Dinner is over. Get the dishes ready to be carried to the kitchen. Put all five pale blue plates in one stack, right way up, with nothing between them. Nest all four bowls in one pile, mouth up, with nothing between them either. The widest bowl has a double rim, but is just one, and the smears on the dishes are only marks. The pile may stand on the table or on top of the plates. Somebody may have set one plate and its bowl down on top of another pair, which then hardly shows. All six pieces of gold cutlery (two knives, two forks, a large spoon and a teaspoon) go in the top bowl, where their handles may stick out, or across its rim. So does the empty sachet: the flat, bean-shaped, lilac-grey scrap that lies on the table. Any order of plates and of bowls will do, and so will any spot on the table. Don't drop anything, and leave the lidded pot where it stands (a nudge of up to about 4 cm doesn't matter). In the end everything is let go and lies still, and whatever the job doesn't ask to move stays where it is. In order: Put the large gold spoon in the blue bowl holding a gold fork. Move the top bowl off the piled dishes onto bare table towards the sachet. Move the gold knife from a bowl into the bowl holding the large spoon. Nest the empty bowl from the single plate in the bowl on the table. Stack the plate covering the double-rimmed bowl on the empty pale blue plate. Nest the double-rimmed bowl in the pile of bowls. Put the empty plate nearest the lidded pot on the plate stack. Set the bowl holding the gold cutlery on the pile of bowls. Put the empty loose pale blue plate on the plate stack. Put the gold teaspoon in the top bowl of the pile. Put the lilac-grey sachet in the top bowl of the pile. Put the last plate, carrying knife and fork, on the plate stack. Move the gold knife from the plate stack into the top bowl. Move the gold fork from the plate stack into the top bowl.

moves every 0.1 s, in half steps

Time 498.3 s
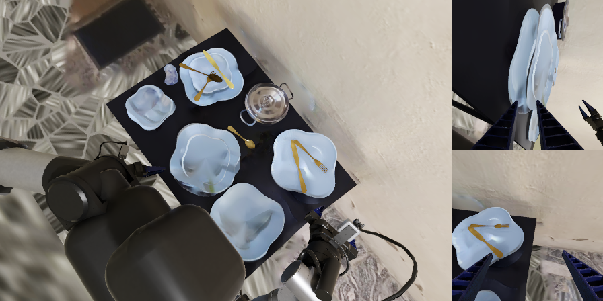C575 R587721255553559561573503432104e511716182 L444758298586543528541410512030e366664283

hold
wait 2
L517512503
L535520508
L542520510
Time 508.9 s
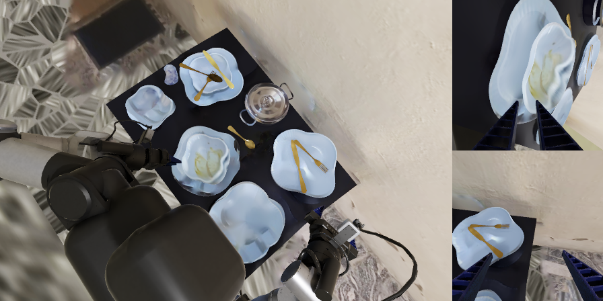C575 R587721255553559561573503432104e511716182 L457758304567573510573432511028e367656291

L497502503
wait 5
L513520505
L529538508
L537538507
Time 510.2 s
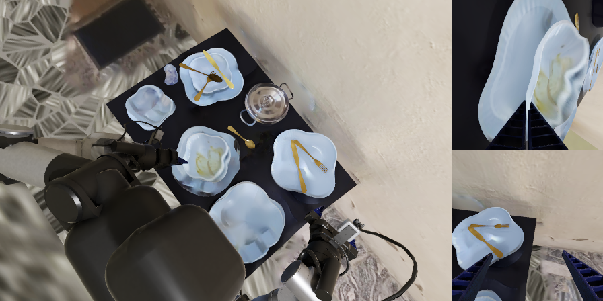C575 R587721255553559561573503432104e511716182 L463766306566574511573433512006e369668292

L501500499500502500496
L503498500
hold
L501484499
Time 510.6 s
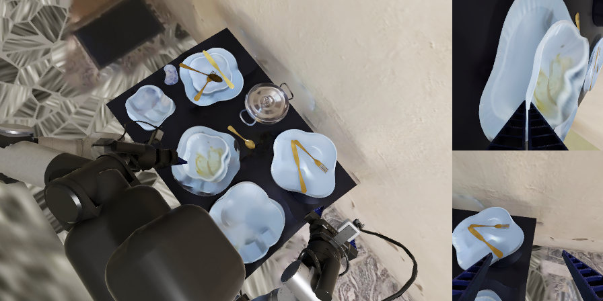C575 R587721255553559561573503432104e511716182 L463766306566574510573433511006e369666292

L501470499
L503446500
L501432501
L503454500
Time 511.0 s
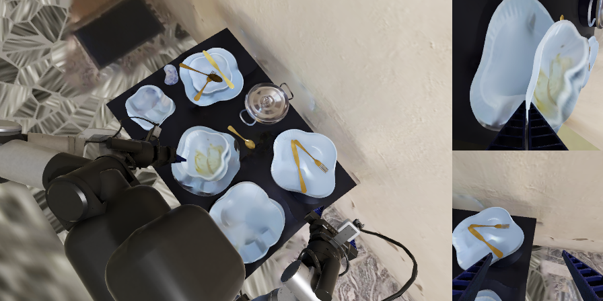C575 R587721255553559561573503432104e511716182 L464756306567574510573433511006e368660292

L501486499
hold
hold
hold
L485486522500486500496
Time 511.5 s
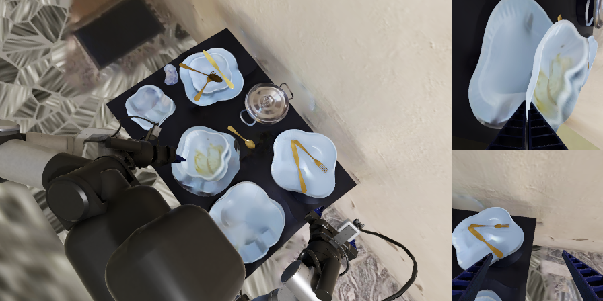C575 R587721255553559561573503432104e511716182 L463755307566574511573433512006e367658290

L470472544499472501496
L461472552499468501496
L461476552501468501496
L457478551501468501496
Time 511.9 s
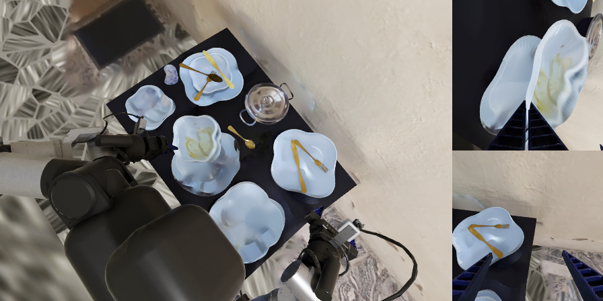C575 R587721255553559561573503432104e511716182 L455749317561575526569434529006e364655280

L457478551501468501496
L453478549500468503496
L452476548499468501496
L450480546501468501496
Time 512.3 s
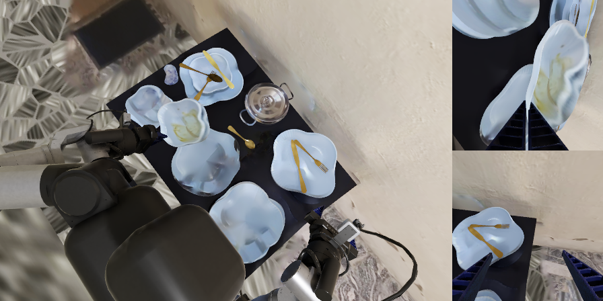C575 R587721255553559561573503432104e511716182 L445745327552576539561435545006e363653270

L449484545501468501496
L447498543501468501496
L445510543500470503496
L443514542500468503496
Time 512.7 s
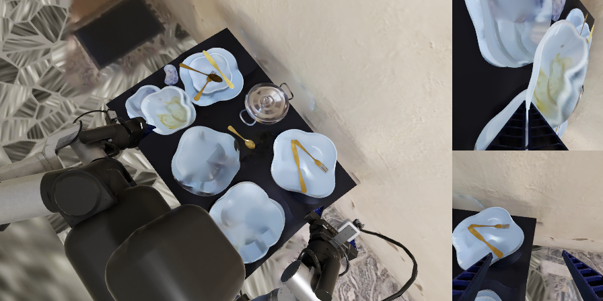C575 R587721255553559561573503432104e511716182 L434745336541577550550436558006e364657261

L443512542501468501496e516546455
L467508523500482500496
L470508520500484500496
L464510523501480501496
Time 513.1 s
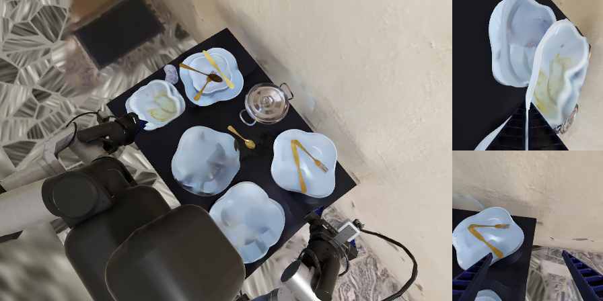C575 R587721255553559561573503432104e511716182 L426747341532577556540436566006e367664255

L461510523501480501496
L480504513500490500496
L484510509501492501496
L484514509501492501496
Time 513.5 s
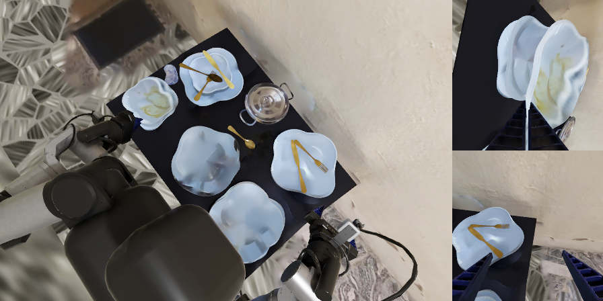C575 R587721255553559561573503432104e511716182 L421749343526577559535436568006e368667252

L486516508500492500496
L488514505
L490512504500496500496
L490512504500494500496
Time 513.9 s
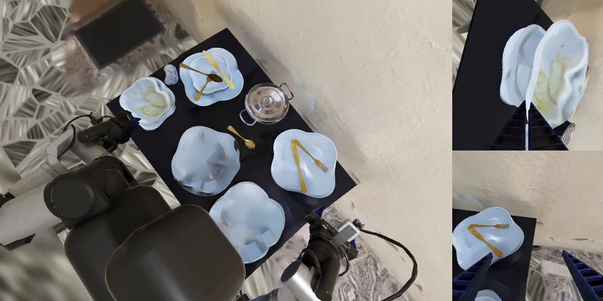C575 R587721255553559561573503432104e511716182 L419751345524577560532436570006e369670251

L491512505500494500496
L493512504500496500496
L496506501
hold
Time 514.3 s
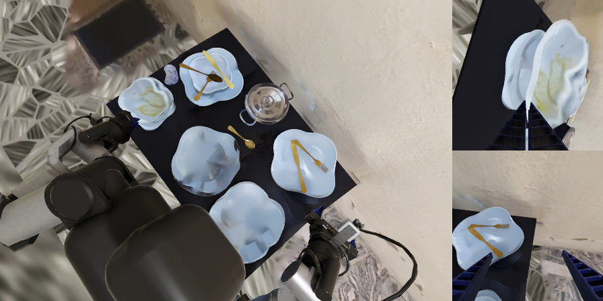C575 R587721255553559561573503432104e511716182 L417753345522577560530436570006e370672251

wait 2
L499508499499500501496
L499514499
L499512499499500501496
L499512499498500504496
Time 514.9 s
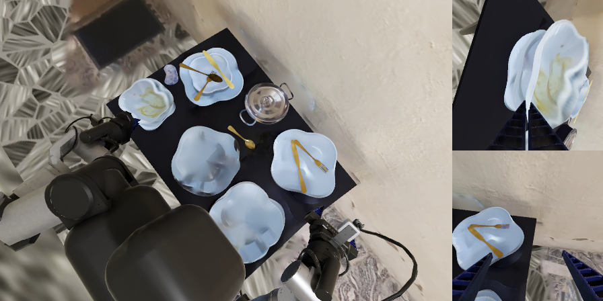C575 R587721255553559561573503432104e511716182 L417755345521577560531437571006e370673251

L499514499
L501512499
L499510499
L500510500
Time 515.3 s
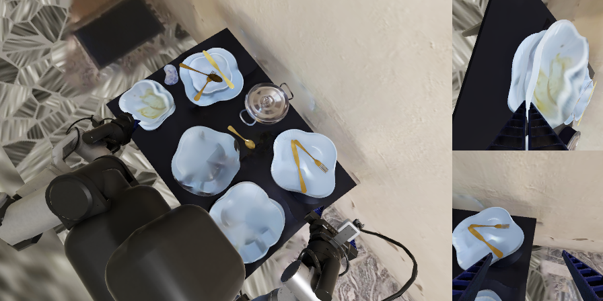C575 R587721255553559561573503432104e511716182 L417757345520578559532437571006e371674251

L500510500
L501508501
L501508501
L500510500
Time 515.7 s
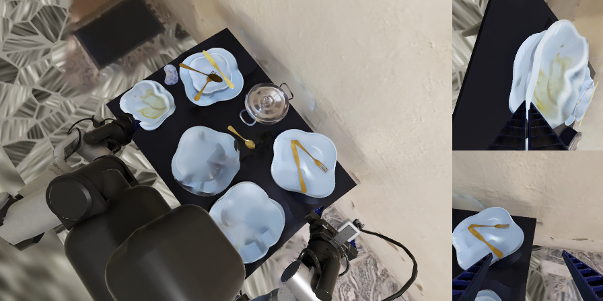C575 R587721255553559561573503432104e511716182 L417759345521578560532437571006e372676251

L499510499
L499510499
L500500500
L500500500
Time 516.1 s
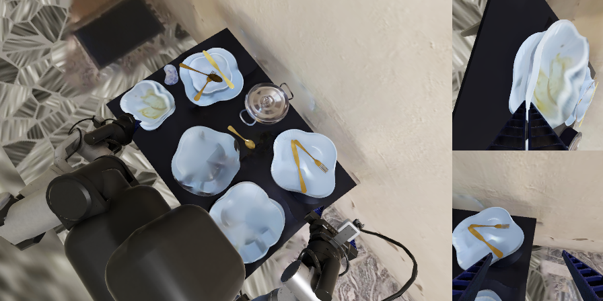C575 R587721255553559561573503432104e511716182 L417759345521577560532437571006e372676251

hold
hold
L500500503500500500514
L501498504500500500505
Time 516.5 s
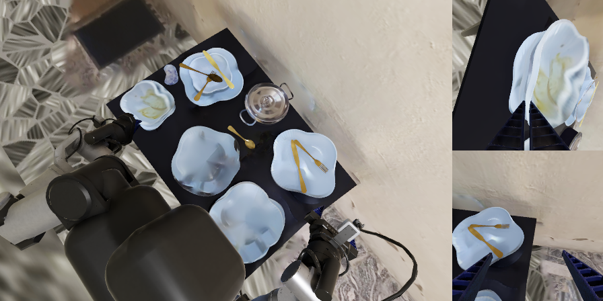C575 R587721255553559561573503432104e511716182 L417759345521578560532437571010e372676251

L503496506500500500508
L503494506
L500488494
L494482481
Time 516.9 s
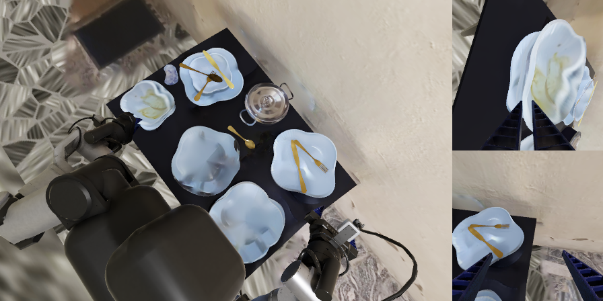C575 R587721255553559561573503432104e511716182 L417757345521578559532437571016e371675251

L490480474
L490482474
L494464481
L496446487
